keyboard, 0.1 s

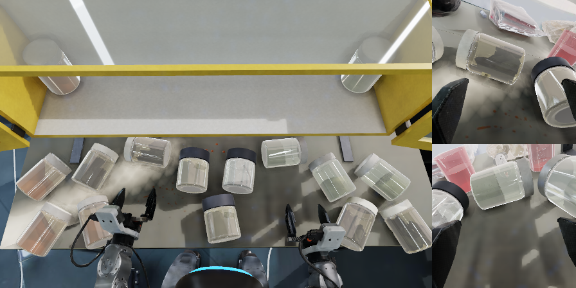R 221 720 148, -8 17 98, 96 27 4, 82. L -198 701 183, 14 14 98, 94 -33 -9, 82. Camera 805, 0 91 41, 100 0 0

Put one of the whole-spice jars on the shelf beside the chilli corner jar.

R> d3 r4 w1 k1 e1 j4 L> a3 r3 w3 k1 q1 l4
